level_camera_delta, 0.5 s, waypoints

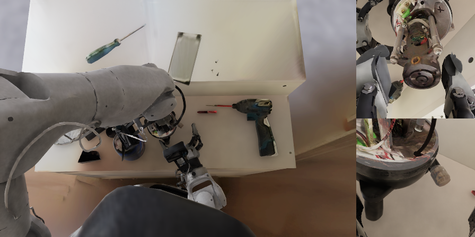R -6 936 181, -39 13 91, 89 -21 41, 120. L -49 805 190, 2 100 1, -51 0 86, 54. Camera 984, 0 97 23, 100 0 0

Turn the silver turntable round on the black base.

R500500500500500500500 L490502499500545502460
